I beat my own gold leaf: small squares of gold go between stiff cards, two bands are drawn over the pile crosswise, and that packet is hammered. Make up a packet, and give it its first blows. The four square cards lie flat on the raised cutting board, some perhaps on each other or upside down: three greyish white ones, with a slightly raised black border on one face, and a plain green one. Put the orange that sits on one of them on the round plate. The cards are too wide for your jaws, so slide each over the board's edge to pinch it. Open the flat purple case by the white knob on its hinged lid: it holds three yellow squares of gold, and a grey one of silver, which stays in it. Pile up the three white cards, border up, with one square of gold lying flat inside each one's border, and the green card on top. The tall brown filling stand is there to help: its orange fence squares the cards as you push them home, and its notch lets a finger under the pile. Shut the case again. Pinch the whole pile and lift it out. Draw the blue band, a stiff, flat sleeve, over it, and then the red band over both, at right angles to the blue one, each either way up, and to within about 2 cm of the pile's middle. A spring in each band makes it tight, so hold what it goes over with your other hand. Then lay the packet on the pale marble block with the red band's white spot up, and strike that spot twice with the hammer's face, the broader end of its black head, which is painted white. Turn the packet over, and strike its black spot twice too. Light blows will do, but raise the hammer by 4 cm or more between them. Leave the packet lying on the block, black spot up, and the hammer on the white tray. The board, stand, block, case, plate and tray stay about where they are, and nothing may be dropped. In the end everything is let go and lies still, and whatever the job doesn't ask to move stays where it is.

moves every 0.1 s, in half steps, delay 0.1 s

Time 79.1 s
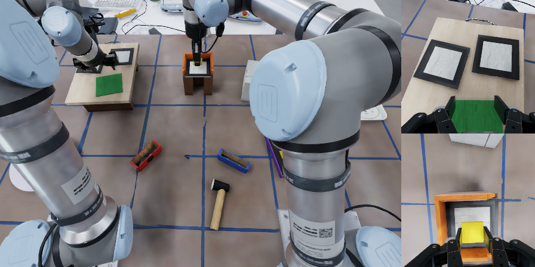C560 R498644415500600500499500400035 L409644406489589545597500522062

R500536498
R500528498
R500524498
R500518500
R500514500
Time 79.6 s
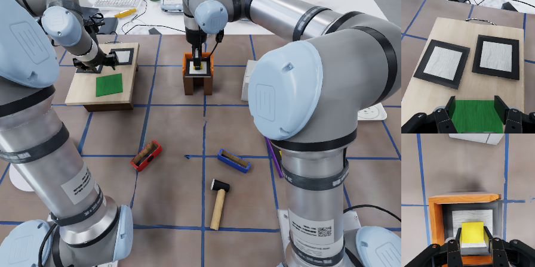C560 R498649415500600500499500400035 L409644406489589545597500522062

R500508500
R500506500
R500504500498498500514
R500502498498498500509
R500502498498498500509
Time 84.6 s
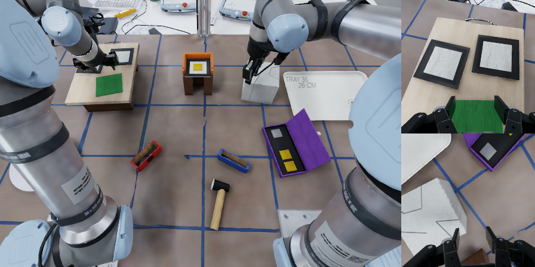C560 R549642387500600500439500421044 L409644406489589545597500522062

R617556336500564500500
R604562329500564500500
R590568325500564500500
R582576315500566502500
R574580310500566502500
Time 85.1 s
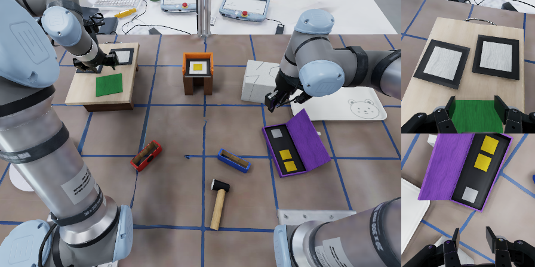C560 R568651360500600500415500448044 L409644406489589545597500522062

R560580320500562502500
R545576341500554500500
R530564369500544500500
R519550405500532500500
R512532438500520500500
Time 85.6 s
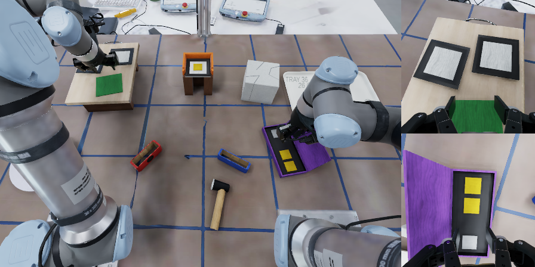C560 R577662335500600500403500475044 L409644406489589545597500522062

R507520464500512500500
R503512480
R500506490
R500504494
R500504496
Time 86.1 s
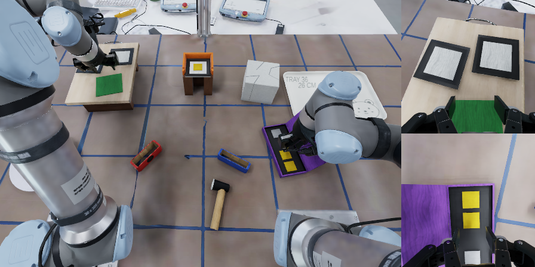C560 R578665329500600500402500482044 L409644406489589545597500522062

hold
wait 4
L500502502
L500506504
L500512508
L498520512
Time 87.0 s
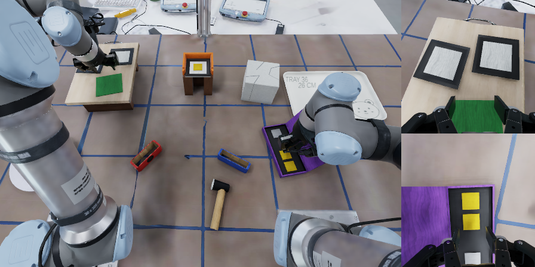C560 R578665329500600500402500482044 L409644406490589545597500522062

L497526518
L497530520
L497532522
L497532522
L497530518
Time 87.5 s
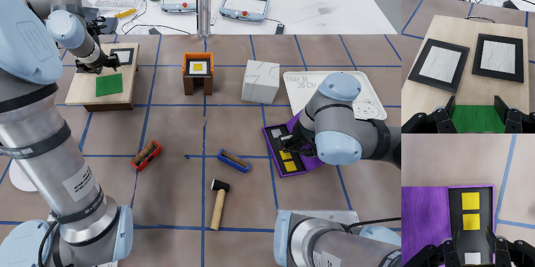C560 R578665329500600500402500482044 L409648408490589545597500522062

L498526514
L498522510
L498518506
L500512500
L500508496
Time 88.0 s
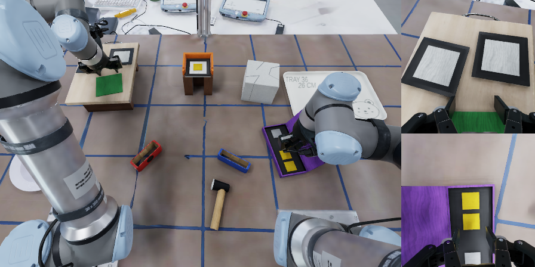C560 R578665329500600500402500482044 L408652410490589545597500522062

L502506490
L502504488
L502500490
L502500490
L502500488
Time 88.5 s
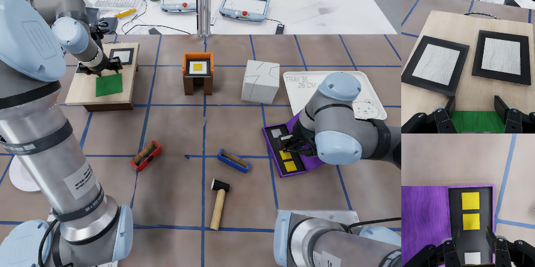C560 R578665329500600500402500482044 L408653410489588546597500522062

L500500486500496500500
L501500482500492500500
L501500478500486500500
L501500474500480500500
L501500470498476500500
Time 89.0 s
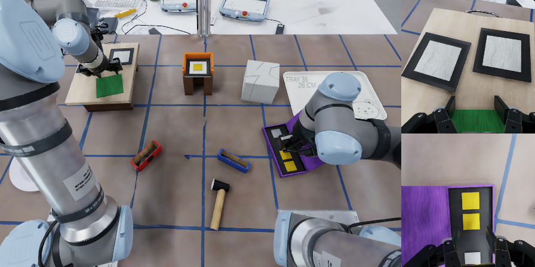C560 R578665329500600500402500482044 L408653408488588545597500525062

L503500466498474500500
L503500464498472500500
L500500500500500500500
hold
L500500506
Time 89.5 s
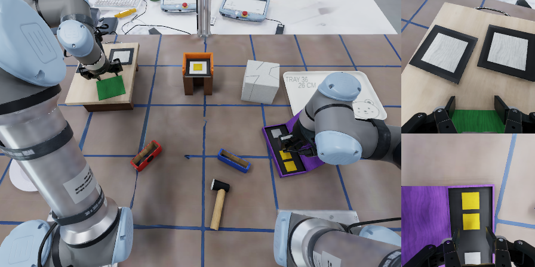C560 R578665329500600500402500482044 L409653405484588544594500534062

L500500506
L500500504
hold
hold
hold
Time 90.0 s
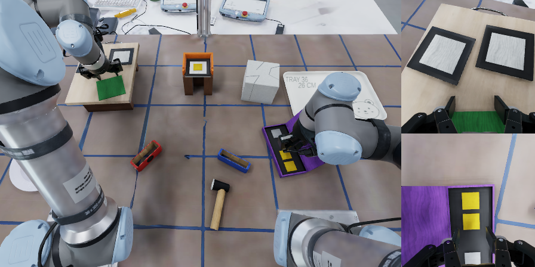C560 R578665329500600500402500482044 L409653406486588545595500531062

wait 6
L502498498
L502498496500498500500
L502498494500496500500
L504498492
L504498490498496500500
L504498490
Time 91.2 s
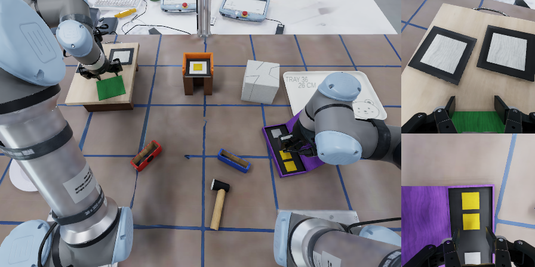C560 R578665329500600500402500482044 L408653406485588544595500532062

L504498492
L504498492500496500500
L502498490500494500500
L502498486500488500500
L505498482500486500500
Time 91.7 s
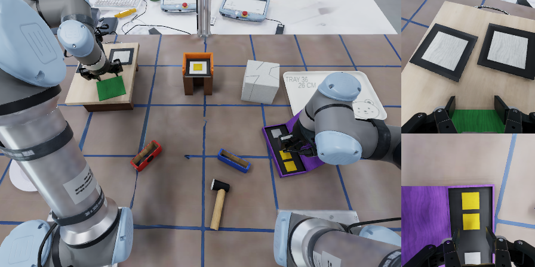C560 R578665329500600500402500482044 L409653405484589544594500534062

L505498476500480500500
L507498472500478500500
L507498468500474500500
L509498466500472500500
L509498466500474500500
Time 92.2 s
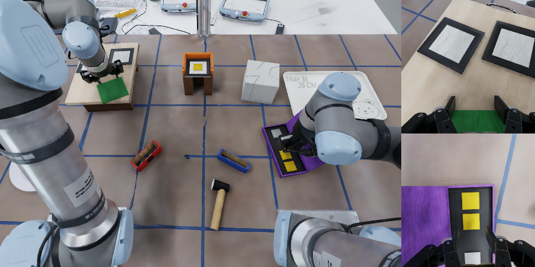C560 R578665329500600500402500482044 L409653401479589542590500544062

L511498466500474500500
L513498468500484500500
L517498469500494500500
L519498471500506500500
L523498473500516500500
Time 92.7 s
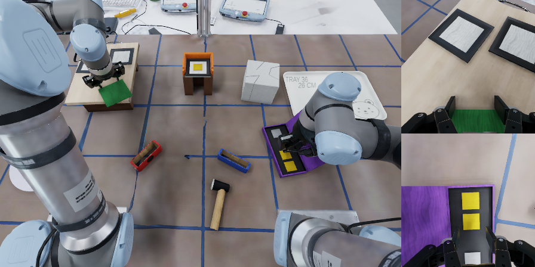C560 R578665329500600500402500482044 L411653397475589539585500553062

L523498475500520500500
L521498479500522500500
L517498483500518500500
L512498486500516500500
L508498488500510500500
